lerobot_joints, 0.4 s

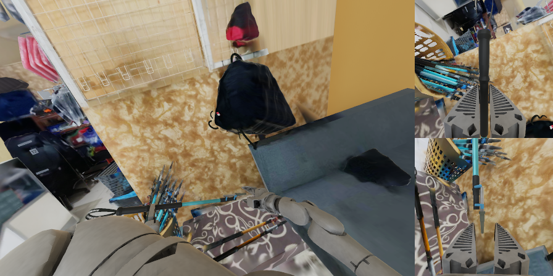R joints -29 -5 -50 -76 -46 5 28, 518 291 521, 40 80 -46, 60 15 78, 59. L joints 124 -5 -16 -138 -96 -39 -9, 167 609 682, 61 78 -9, 35 -16 92, 27. Base. Head 35 27. Camera 16 45 1152, 73 58 -38, 51 -82 -26
{"right_j1.pos": -29.2, "right_j2.pos": -5.2, "right_j3.pos": -50.1, "right_j4.pos": -75.5, "right_j5.pos": -46.3, "right_j6.pos": 5.2, "right_j7.pos": 27.7, "right_grip.pos": 49, "left_j1.pos": 124.2, "left_j2.pos": -4.9, "left_j3.pos": -15.9, "left_j4.pos": -138.4, "left_j5.pos": -96.3, "left_j6.pos": -39.0, "left_j7.pos": -9.0, "left_grip.pos": 22, "forward.pos": 0.0, "left.pos": 0.0, "turn_left.pos": 0.0, "pan.pos": 35.0, "tilt.pos": 27.2}

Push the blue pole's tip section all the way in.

{"right_j1.pos": -40.0, "right_j2.pos": -16.1, "right_j3.pos": -36.0, "right_j4.pos": -94.3, "right_j5.pos": -47.6, "right_j6.pos": 11.6, "right_j7.pos": 38.4, "right_grip.pos": 50, "left_j1.pos": 124.2, "left_j2.pos": -4.9, "left_j3.pos": -15.9, "left_j4.pos": -138.4, "left_j5.pos": -96.3, "left_j6.pos": -39.0, "left_j7.pos": -9.0, "left_grip.pos": 0, "forward.pos": -0.1, "left.pos": -0.1, "turn_left.pos": 0.0, "pan.pos": 35.0, "tilt.pos": 27.1}
